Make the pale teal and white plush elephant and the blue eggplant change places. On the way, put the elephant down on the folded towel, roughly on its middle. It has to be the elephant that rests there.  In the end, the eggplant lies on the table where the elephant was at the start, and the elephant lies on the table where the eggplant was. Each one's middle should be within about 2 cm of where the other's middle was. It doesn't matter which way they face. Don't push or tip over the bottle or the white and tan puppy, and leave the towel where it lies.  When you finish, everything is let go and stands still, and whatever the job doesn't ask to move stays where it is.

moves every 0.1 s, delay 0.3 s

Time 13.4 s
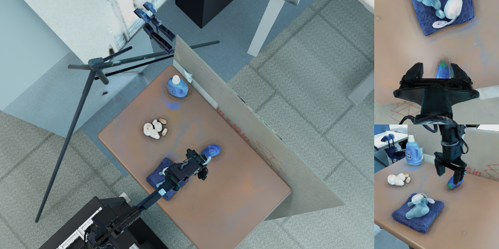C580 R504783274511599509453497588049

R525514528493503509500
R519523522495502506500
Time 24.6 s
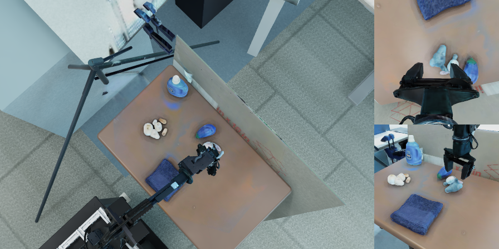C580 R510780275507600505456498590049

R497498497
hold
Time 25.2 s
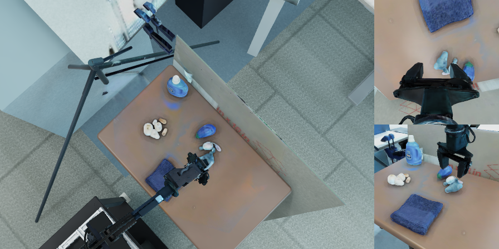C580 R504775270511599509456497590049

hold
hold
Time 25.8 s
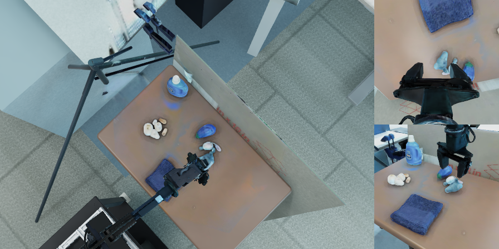C580 R504775270511599509456497590049

hold
hold
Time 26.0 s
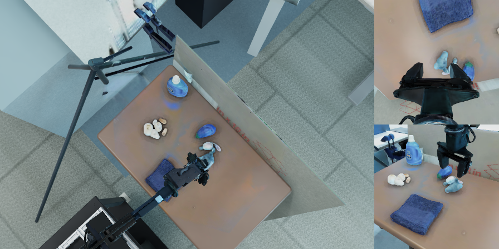C580 R504775270511599509456497590049

done
